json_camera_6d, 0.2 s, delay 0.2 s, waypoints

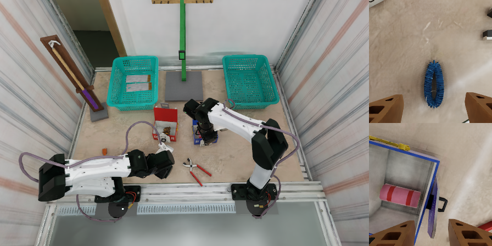R 107 63 937, 14 44 89, 39 80 -45, 28. L -102 191 913, 21 14 97, 86 45 -25, 54. Camera 950, -1 -49 -87
{"right": {"position": [0.107, 0.063, 0.937], "rotation": [0.912, -0.405, 0.057, 0.385, 0.804, -0.453], "gripper": 0.028}, "left": {"position": [-0.102, 0.191, 0.913], "rotation": [0.473, -0.881, 0.028, 0.856, 0.452, -0.250], "gripper": 0.054}}

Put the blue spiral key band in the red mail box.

{"right": {"position": [0.103, 0.072, 0.945], "rotation": [0.919, -0.384, 0.087, 0.378, 0.800, -0.465], "gripper": 0.028}, "left": {"position": [-0.101, 0.190, 0.912], "rotation": [0.470, -0.883, 0.024, 0.856, 0.448, -0.258], "gripper": 0.055}}
